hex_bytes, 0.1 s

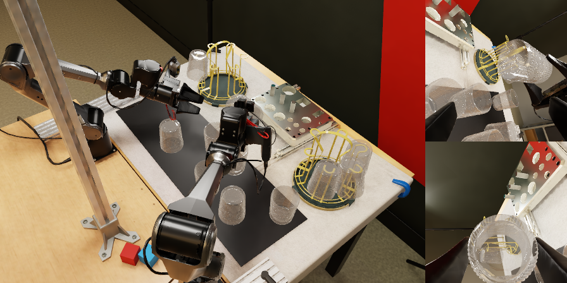R 105 725 765, 38 33 87, 3 93 -36, 68. L -43 756 845, 94 26 -20, 13 -86 -50, 99. Camera 969, 0 74 68, 100 0 0

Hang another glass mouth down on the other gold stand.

8B37F67CD6E187F763BBE79B7727A790277D9B1009
